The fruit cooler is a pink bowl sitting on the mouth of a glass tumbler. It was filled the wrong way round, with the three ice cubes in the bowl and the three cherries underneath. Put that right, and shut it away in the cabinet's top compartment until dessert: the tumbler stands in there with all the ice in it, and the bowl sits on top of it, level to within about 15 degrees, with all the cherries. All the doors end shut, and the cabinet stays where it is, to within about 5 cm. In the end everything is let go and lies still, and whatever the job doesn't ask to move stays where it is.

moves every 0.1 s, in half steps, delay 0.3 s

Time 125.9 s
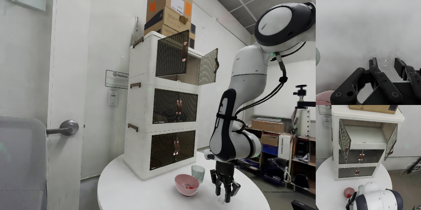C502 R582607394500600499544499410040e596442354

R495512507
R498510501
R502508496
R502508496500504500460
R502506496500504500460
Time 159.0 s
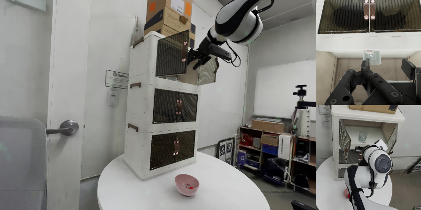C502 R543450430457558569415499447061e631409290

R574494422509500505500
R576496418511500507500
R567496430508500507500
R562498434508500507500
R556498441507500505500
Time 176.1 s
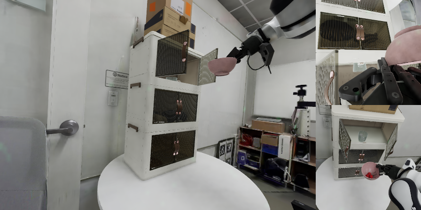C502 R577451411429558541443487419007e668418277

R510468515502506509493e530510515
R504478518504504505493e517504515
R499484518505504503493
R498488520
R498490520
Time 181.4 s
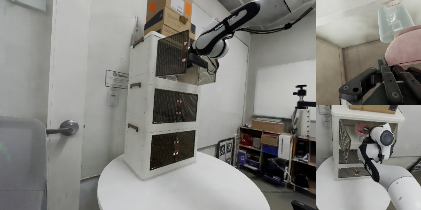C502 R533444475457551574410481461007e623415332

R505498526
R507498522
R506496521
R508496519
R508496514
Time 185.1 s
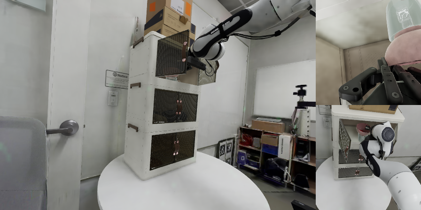C502 R533446481457553573410482461007e621418338

R508502494503500500508
R508500497
R506498498
hold
hold
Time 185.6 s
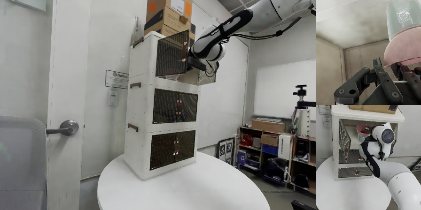C502 R533447481457552574410482460026e622418338

hold
hold
hold
hold
hold
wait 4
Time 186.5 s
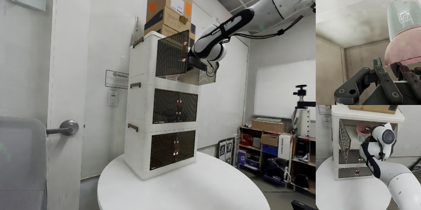C502 R534447481457551574410482460026e622417337

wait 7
R499498498
R499494496
R505484486
R510474477
R518462455
R525456432
R529462407
R529472388
R528484389496500495500
R528494387496500495500
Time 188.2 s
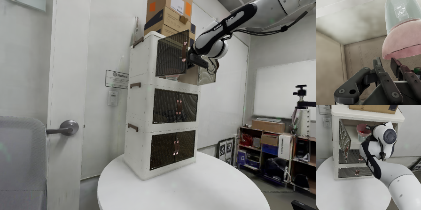C502 R535441478456550575410481460026e623415333

R530500383496500495500
R528504384
R537502382499500496500
R543500383501500494500
R547498387503500495500
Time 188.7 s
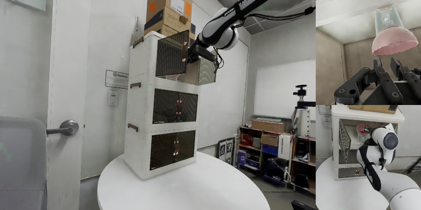C502 R538436462456550575411482459026e627410318

R555496391506498495500
R561496394508496494500
R565496398511496494500
R566494400511496494474
R568494399511496494474
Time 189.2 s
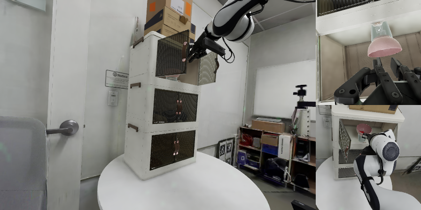C502 R543434445456550575411485458026e633408302

R565494401511496494478
R564494400512494496488
R564496400512494496500
R560498405512494496500
R546500426509496495500
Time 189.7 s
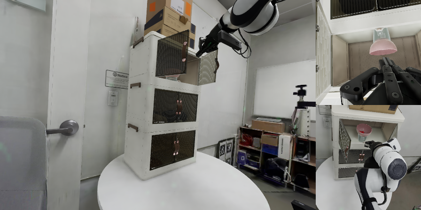C502 R554432430456547577411491455001e642410285

R539502434508496497500
R532502444506496495500
R529504449505496496500
R526504455
R524506459503498498500
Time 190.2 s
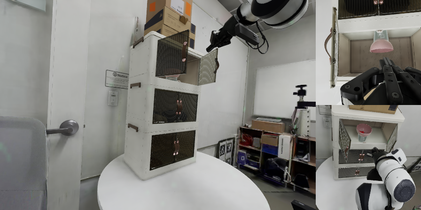C502 R562429418455543578412496452000e650415272

R520506464
R517506466
R517506469502498496500
R515506470
R515508470
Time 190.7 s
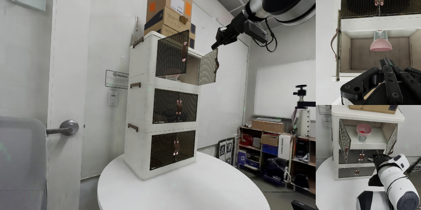C502 R566428412455540579413498451000e654418266

R512508476
R508510481
R505510483
R503510488
R503510488
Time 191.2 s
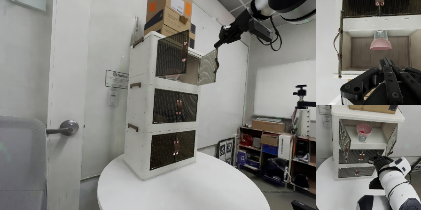C502 R568428409454539580413499451000e656420263

R503510488
R503508490
R504504492
R502502496
hold
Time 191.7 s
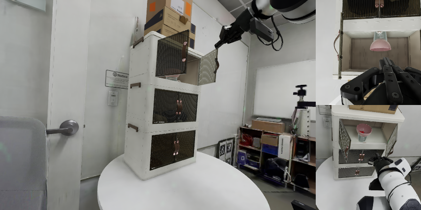C502 R568429408454540579413499451000e656421262

hold
hold
hold
R489498496
R480498488499502498500
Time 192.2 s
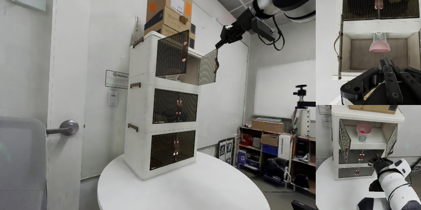C502 R569429407454541579413499450000e657422261

R455494472497506500500
R436488456497512500500
R442484462497514500500
R442480462497518500500
R442480464496518501500
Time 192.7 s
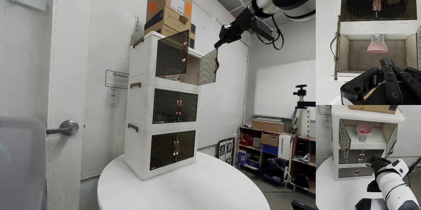C502 R565430405454542579414500450000e656422260

R434478461496520501500
R448482472496516501500
R443482473497518500500
R439482471496518501500
R429480467496518501500
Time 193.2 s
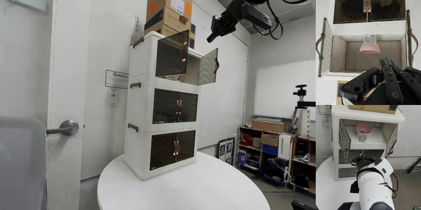C502 R553428395460544580411500455000e648424254

R415480475496518501500
R408478486497518500500
R430484501498516501500
R427486529497512502500
R425490554495508504500
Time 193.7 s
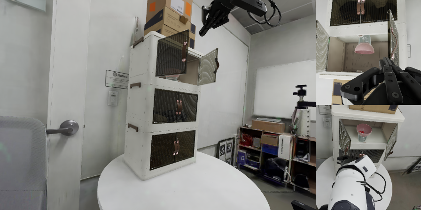C502 R541426387466546582408501462000e640426251

R421492572495504504500
R417494582495502504500
R433492583495500504500
R446490580495498507500
R473488579496492508500
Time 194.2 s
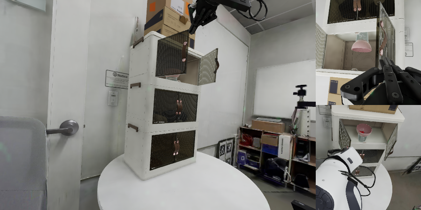C502 R531424390472546584406503467000e629424254

R492490577499488508500
R511492585501484507500
R520494591499482506500
R510500568499484506500
R504506570499484506500
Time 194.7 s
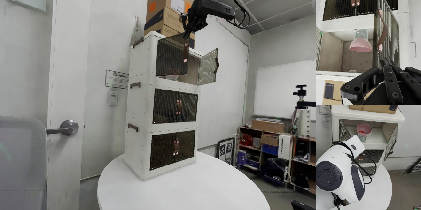C502 R528424402471548583406502466000e624418265

R501506573499482506500
R496504559499484506500
R493502572499482506500
R488498583499482506500
R483494572499484508500
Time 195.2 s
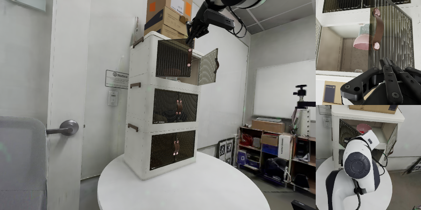C502 R534423416465548581409502459000e627414275

R476492583499484508500
R469492590499484508500
R466490577499488508500
R462490578499488508500
R459490575500490510500
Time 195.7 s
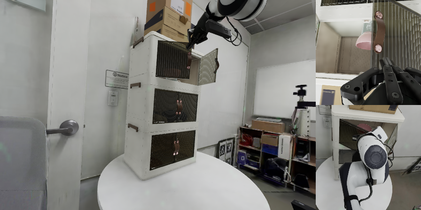C502 R537424428460548578412503453000e630410286

R460488572502490509500
R466488557502492509500
R467486551502494509500
R469486547502494509500
R470484543502496506500
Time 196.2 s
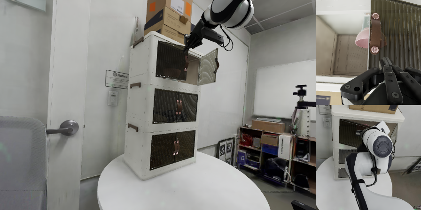C502 R534425439456549575414502449000e629409298

R471486541502496506500
R474488535502496506500
R475490533502496506500
R475490533502498506500
R475490530502498506500
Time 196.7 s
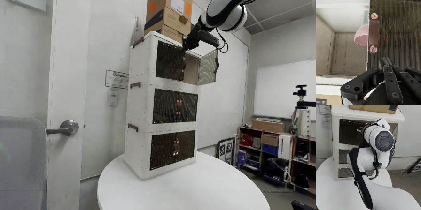C502 R532425445454549574415502447000e628409305

R475490527501498507500
R477490526501498507500
R482490522501498507500
R484490518501500507500
R484490515501500507500
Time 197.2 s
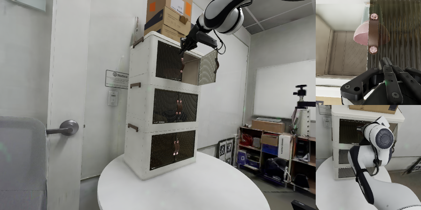C502 R530425448454549574416502446000e627409308

R485490514501500507500
R485490514501500507500
R487492513501500507500
R493494511
R496496508
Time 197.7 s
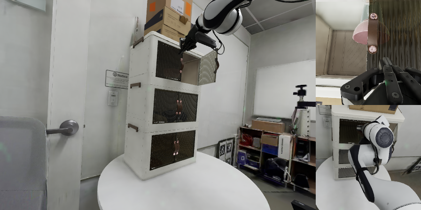C502 R529424449453548574416502446000e627409310

R501498504
R501498504
R501498504
R501498504
R501498504
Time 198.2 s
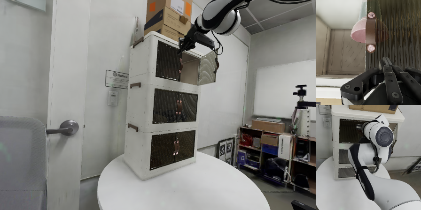C502 R528424449452548574416500445000e627409311

R501498504
R501498504
R501498504
R501498504
R501498504
R512498499
R522498493
R548498477
R574498465
R578502457
R588506441
R593508430
R602512423
R587512432
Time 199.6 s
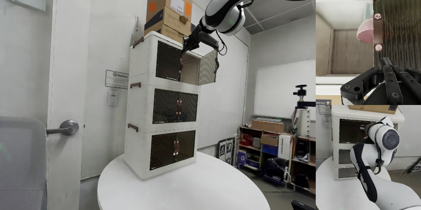C502 R534422449451547574416498446000e628409307

R590514430
R591516429
R599518425
R582518433
R585520431
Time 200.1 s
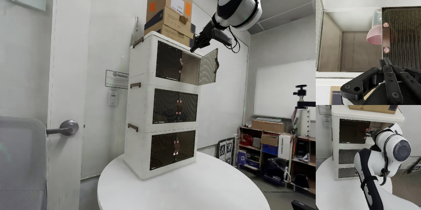C502 R547422442452546575416499447000e633408295

R589522428496494498500
R596522425496492498500
R578522434496492498500
R582520439496488498500
R585522446494482499500
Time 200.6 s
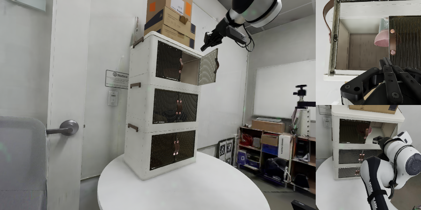C502 R561422435453545576415500447000e640410285

R587522452494478499500
R594522465496470501500
R593520473496462501500
R577520478496462501500
R563516496497460502500
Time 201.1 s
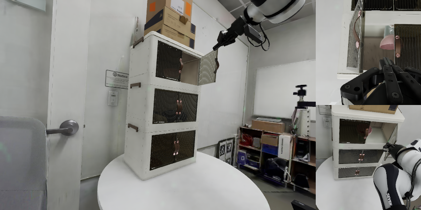C502 R577422431450546573418501443000e649413278

R545508513498460504500
R520502538498466504500
R497500561498474504500
R472500575497482502500
R457502582497486502500
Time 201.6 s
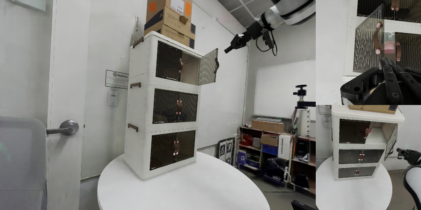C502 R593424433438547563429502430000e661414281

R446502567497490500500
R442502553498494501500
R433500525498498501500
R425498505498502504500
R415496495499506506500
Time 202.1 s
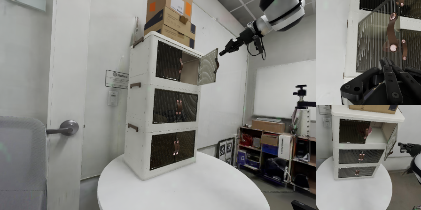C502 R589423445435547559433501426000e659411294

R407498491499510506500
R431502493498510504500
R434508501497512502500
R436510509497514502500
R450508511498512501500
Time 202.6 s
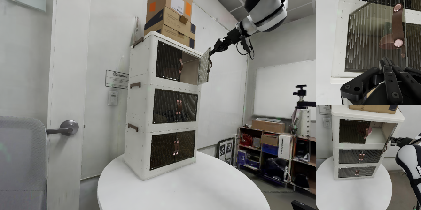C502 R574422447436547561432501427000e652409299

R442508520498510501500
R437506529497512500500
R449504529497510500500
R447502536498510501500
R451502541498508501500
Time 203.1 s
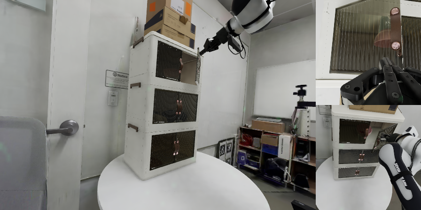C502 R560423448439547565427501431000e645408302

R456500542498508501500
R472500532498506501500
R478498530
R484496528
R486496524500504500500
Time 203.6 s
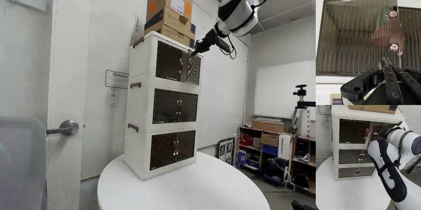C502 R549424453442547567424500435000e638408309

R487496523
R491498517
R492498516
R492498516500504503500
R494496515
